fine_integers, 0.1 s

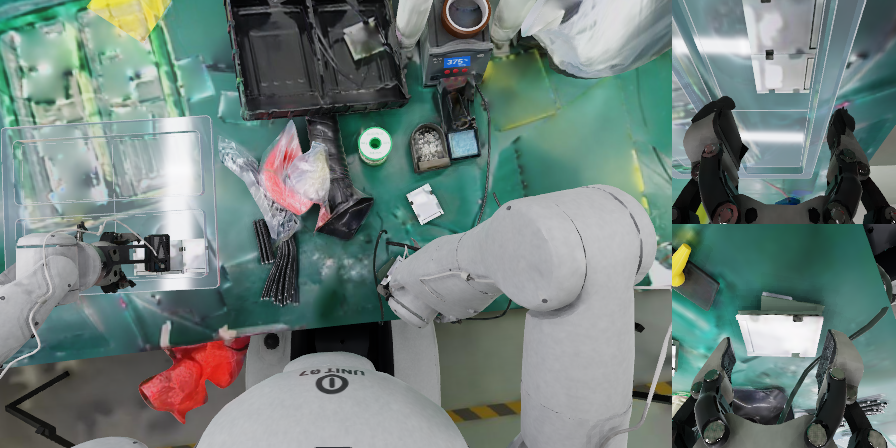R 201 -132 29, 0 0 -100, -83 56 0, 81. L 240 422 91, 0 0 -100, -100 -5 0, 78. Camera 287 -13 977, 3 2 -100, -1 -100 -2
20123,-13172,2910,14695,-27757,-22,8111,23954,42201,9082,-22766,21644,7,7797

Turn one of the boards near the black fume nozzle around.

19924,-13186,2505,14718,-27749,-57,8150,23972,42191,9084,-22766,21644,6,7746
